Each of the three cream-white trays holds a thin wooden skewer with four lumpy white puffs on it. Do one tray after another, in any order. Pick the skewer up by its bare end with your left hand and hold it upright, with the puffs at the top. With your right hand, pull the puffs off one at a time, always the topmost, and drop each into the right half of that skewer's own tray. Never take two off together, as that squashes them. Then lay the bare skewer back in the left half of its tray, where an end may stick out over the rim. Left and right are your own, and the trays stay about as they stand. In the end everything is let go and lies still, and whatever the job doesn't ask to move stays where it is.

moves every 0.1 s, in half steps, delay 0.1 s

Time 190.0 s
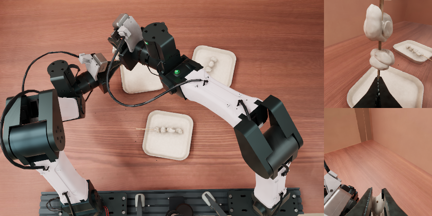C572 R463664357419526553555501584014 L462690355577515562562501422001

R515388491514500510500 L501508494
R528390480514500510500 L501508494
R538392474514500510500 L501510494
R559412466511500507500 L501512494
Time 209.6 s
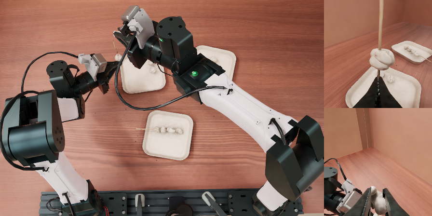C572 R471650351419523554556500583016 L462689354578514561562500421001

R542588500490496480500 L498510504
R536586501493496481500 L498510504
R533596503490496480500 L498508504
R534610505488496477500 L498506504
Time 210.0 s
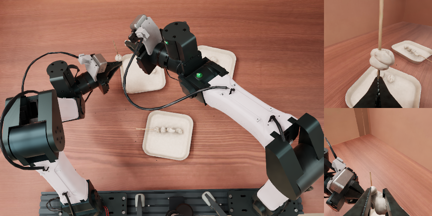C572 R476661352422533553556500583016 L462690354578514561562500421001

R535616504485496476500 L498502504
R535612504485496476500
R535606504486496478500
R535606504489494479500
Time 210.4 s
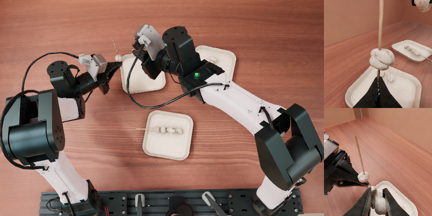C572 R479676353426545550556500583016 L462690354578514561562500421001

R537608503487494480500
R538610500486494478500
R537608499486496478500
R537604499486496478500
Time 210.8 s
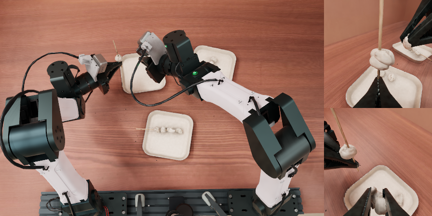C572 R483692355431556546555499583016 L462690354577515562562500422001

R538604500486496478500
R538600505488496481500
R537590507491498482500
R532574506495498489500
